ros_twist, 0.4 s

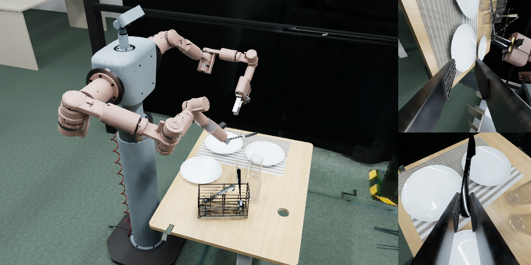R 428 126 113, 41 49 -77, 80 -59 5, 14. L 402 403 118, -6 -83 -55, -5 -55 83, 30. Camera 784 -1241 1123, -28 78 -56, 94 34 0

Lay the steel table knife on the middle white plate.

right_twist: {linear: {x: -0.180, y: 0.040, z: -0.105}, angular: {x: -0.01, y: -0.12, z: 0.70}}
right_gripper: {position: 0.000}
left_twist: {linear: {x: 0.000, y: 0.000, z: 0.000}, angular: {x: 0.00, y: 0.00, z: 0.00}}
left_gripper: {position: 0.030}
